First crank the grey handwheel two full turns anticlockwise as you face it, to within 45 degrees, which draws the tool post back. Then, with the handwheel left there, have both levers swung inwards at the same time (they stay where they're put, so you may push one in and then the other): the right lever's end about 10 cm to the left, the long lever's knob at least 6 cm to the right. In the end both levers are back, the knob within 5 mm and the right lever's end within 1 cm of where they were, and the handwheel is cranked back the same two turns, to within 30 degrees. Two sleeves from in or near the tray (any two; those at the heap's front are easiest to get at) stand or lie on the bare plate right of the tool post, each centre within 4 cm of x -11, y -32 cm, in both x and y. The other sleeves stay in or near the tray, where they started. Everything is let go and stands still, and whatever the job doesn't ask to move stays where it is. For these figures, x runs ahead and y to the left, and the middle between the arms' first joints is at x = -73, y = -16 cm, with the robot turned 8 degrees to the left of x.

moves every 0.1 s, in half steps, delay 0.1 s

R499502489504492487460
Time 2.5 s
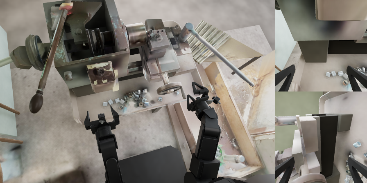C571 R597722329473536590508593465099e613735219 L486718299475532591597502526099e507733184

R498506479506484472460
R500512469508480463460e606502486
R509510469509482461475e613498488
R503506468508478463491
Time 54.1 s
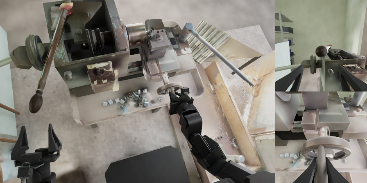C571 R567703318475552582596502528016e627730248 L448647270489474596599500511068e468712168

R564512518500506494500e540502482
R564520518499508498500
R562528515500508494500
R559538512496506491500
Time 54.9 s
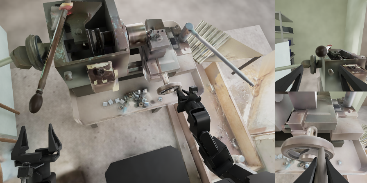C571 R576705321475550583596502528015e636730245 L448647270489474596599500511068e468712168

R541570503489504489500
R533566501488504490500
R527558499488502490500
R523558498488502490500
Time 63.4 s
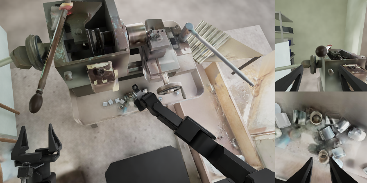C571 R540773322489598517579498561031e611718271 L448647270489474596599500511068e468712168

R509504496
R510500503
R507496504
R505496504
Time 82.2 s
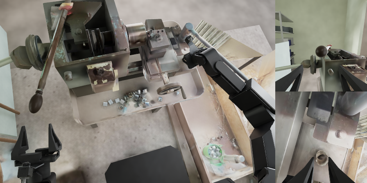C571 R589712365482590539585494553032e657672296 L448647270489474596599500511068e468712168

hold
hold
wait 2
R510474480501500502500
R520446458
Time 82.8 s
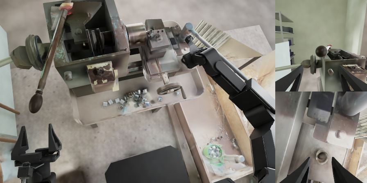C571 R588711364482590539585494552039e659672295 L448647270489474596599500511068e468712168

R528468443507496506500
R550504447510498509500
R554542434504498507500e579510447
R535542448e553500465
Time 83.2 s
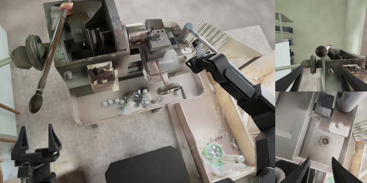C571 R593707354474586544584498554039e668672291 L448647270489474596599500511068e468712168

R532532453502496501500
R528538450505498505500
R546556432503498505500
R540544453
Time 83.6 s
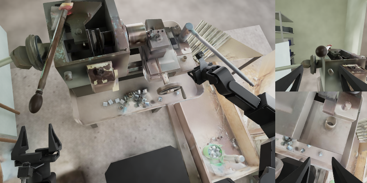C571 R596712346471584546583498556039e675674284 L448647270489474596599500511068e468712168

R531536455501498502500
R523538455505498505500
R535558435501498502500
R530548452
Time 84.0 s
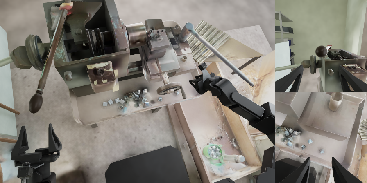C571 R600720337466580549582500557039e683677276 L448647270489474596599500511068e468712168

R521544456500500500500
R515546454505500504500
R522568436502498499500
R522552452
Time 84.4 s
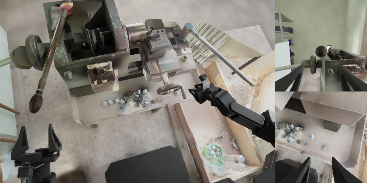C571 R601728328463577552582501558039e686680270 L448647270489474596599500511068e468712168

R514548456499498498500
R512550456504498501500
R517570438500498500500
R518556451
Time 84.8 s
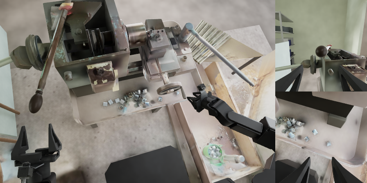C571 R601737320460574554581501559039e688683266 L448647270489474596599500511068e468712168

R508548457501498498500
R497548458508498502500e500532471
R488566439501496502500e495544465
R489554449
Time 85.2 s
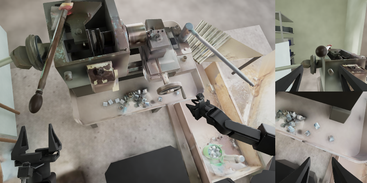C571 R601746313459572556580499560039e688688262 L448647270489474596599500511068e468712168

R468538466
R456536471502502501500
R435544459
R460542464
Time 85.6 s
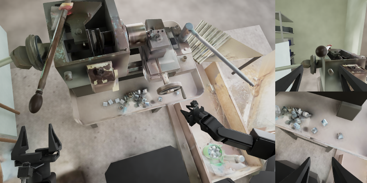C571 R592749308457569558580500560039e683695260 L448647270489474596599500511068e468712168

R464534480
R455528490
R425526485
R443514490
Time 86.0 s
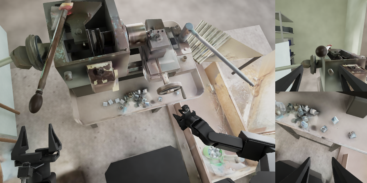C571 R584753304458571557580500560039e676703261 L448647270489474596599500511068e468712168

R454512500
R449514503
R425512500501500498500
R440508494e446532501
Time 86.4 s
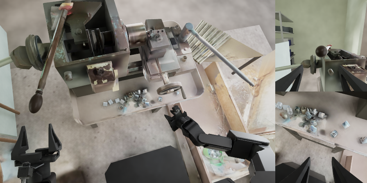C571 R569753303457570557580500560039e664710264 L448647270489474596599500511068e468712168

R453514497e452528499
R450520501499504496500
R428518497
R445510497
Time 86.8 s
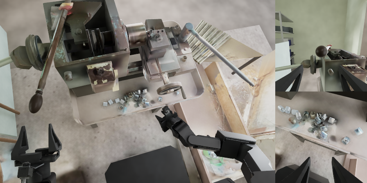C571 R560754302457570557580500560039e654715265 L448647270489474596599500511068e468712168

R454512502
R449516503
R425514500501502498500
R441510496
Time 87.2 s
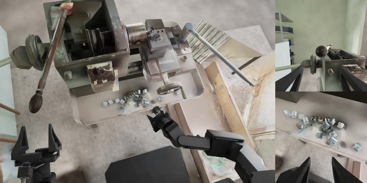C571 R548754302457570557580500559039e643718267 L448647270489474596599500511068e468712168

R453520504
R451526513
R433526517
R446518506
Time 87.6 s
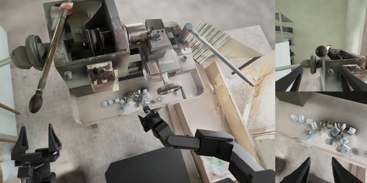C571 R534755303457570557580501559039e630720268 L448647270489474596599500511068e468712168

R458530515491502493500
R458544526482502491500
R456536531484502491500
R460532539481502493500
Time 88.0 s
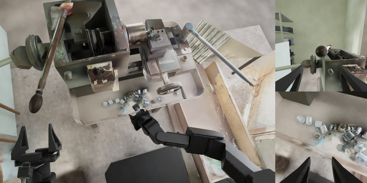C571 R525759304458574552580503561039e619719270 L448647270489474596599500511068e468712168

R473548538474502489500
R483546545477506487500
R487536538482504491500
R493534531486504492500
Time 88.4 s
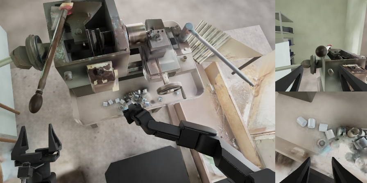C571 R518765310460583539579510560039e610715274 L448647270489474596599500511068e468712168

R499534525488504490500
R500530521490504493500
R498524516491502495500
R500522515491502495500
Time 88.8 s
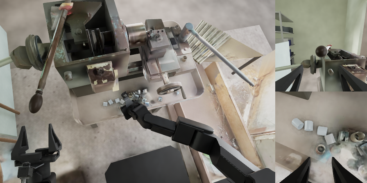C571 R516769314463587533580511560039e605712276 L448647270489474596599500511068e468712168

R502520515491504495500
R500518515493504496500
R499518512493502496500
R502516509493502496500
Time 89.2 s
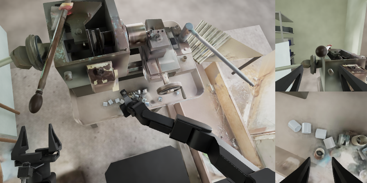C571 R515771316464589528580513559039e602711277 L448647270489474596599500511068e468712168

R505512505
R505510504
R504510499e498494506
R504508499
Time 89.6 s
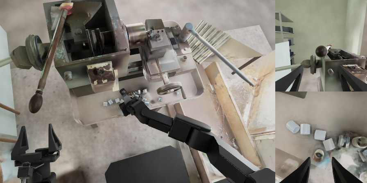C571 R514772316465590526581515557039e601710278 L448647270489474596599500511068e468712168

R507506506
R509510505
R510510503
R510510503
R510510503
R510510503
R510510503
R510510503
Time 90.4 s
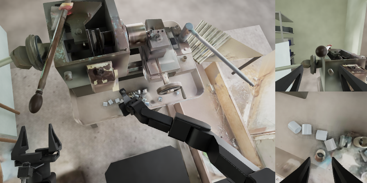C571 R514771317465590527580514558039e600709278 L448647270489474596599500511068e468712168

R508508502
R504506501
R502504501
hold
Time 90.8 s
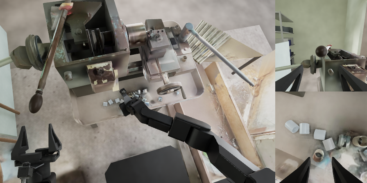C571 R515772317466590527581514557039e600709278 L448647270489474596599500511068e468712168

hold
hold
R497502497500504500500
R491504495499508498500
R482506489496508499500
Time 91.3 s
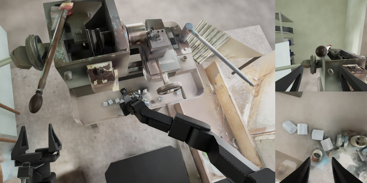C571 R516773318468591528583512555039e600709278 L448647270489474596599500511068e468712168

R479500486
R484496489
R497500497
R497500497
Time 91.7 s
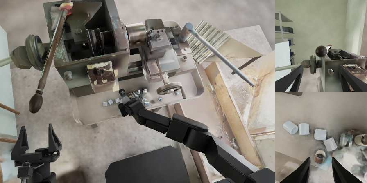C571 R514773316468591528583513554039e597709277 L448647270489474596599500511068e468712168

R497500497
R495500496
R495500496
R495498495
R493498494
R493498494
R493496494
R493496494
R493498494
R493498494
R493496494
R493496494
R493496494
R493496494
R493496496
R493496496
R495498496
R493498496
R493496496
R493496496
R493496496
R491502495
R489506495
R491512493
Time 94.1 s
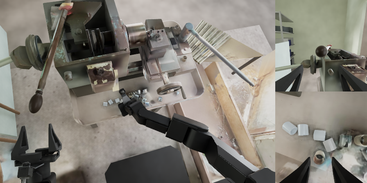C571 R513774317468591528583513554039e597709277 L448647270489474596599500511068e468712168

R495516495
R499518498
R499518496
R499518496
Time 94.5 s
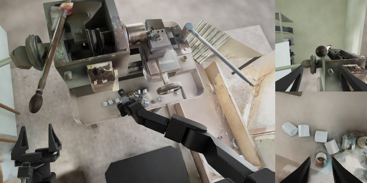C571 R513776317468590528583513554039e595709277 L448647270489474596599500511068e468712168

R498518493
R500514494e491494504
R500510492e495494505
R503506497
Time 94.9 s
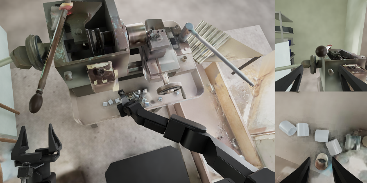C571 R512778315467591527583515553039e595709277 L448647270489474596599500511068e468712168

R503500505
R503500505
R503500505
R503500505
R503500505
R503500505
hold
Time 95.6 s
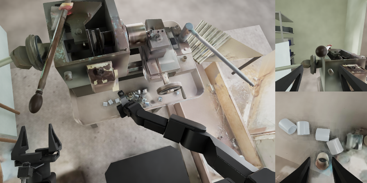C571 R512778316468591527583514553039e594708277 L448647270489474596599500511068e468712168

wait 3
R502500501500502500495
R502500501500502500495
R500500500500500500492
R498500499500500500492
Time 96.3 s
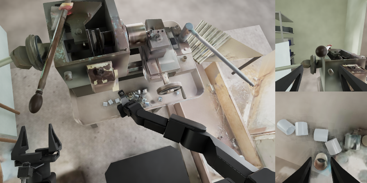C571 R513778316468591527584513553032e594708277 L448647270489474596599500511068e468712168

R500500500500500500492
R499500498500500500492
R498498499500500500492
R499500498500498500492
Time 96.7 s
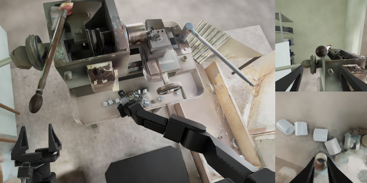C571 R513778316468591527584513553019e594708277 L448647270489474596599500511068e468712168

R496498499500498500492
R498498499500500500495
R498498499500500500495
R499500498500500500506
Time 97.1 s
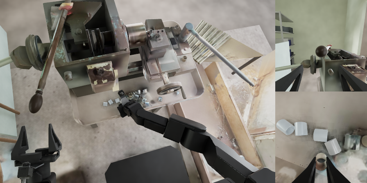C571 R513778316468591527584513553018e594708277 L448647270489474596599500511068e468712168

R496498499
R497498497
R497498497
R497498497
R497498497
R497498497
R497498497
R497498497
hold
hold
hold
R497500497
R497500497
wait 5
R501466502510508507500
R505434505521516514500
R511412482526506518500
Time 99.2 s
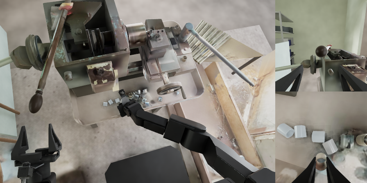C571 R512774317468589534586512549018e596709277 L448647270489474596599500511068e468712168

R543420473526502509500
R567430454524494503500
R568434434521486500500
R563448437518482501500
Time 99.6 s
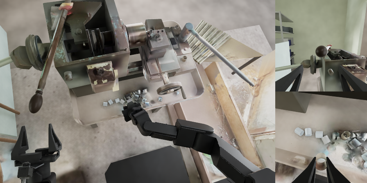C571 R519758311466580550587507549018e607713276 L448647270489474596599500511068e468712168

R565464454516484500500
R574474467513490497500
R554486478507494498500
R557496489504496501500
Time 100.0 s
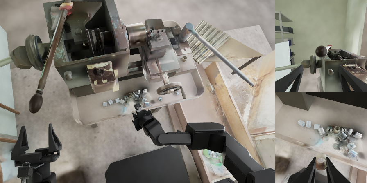C571 R530750302461574555582501557018e621713277 L448647270489474596599500511068e468712168

R572500495505498504500
R598506500
R574508502
R560502508504502501500
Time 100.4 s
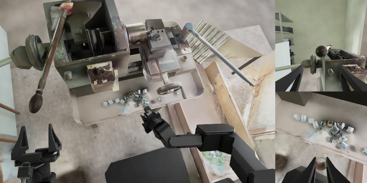C571 R543751300460573555581500559018e634713275 L448647270489474596599500511068e468712168

R569502513507500504500
R594514512504502501500
R583518515
R567508512502502501500
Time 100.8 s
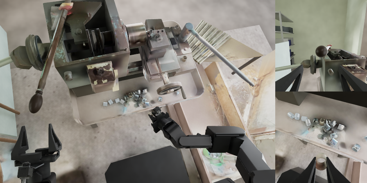C571 R555752302459570558581498559018e647712272 L448647270489474596599500511068e468712168

R567502512
R592512511502502501500
R583514517503504497500
R572510512502502499500
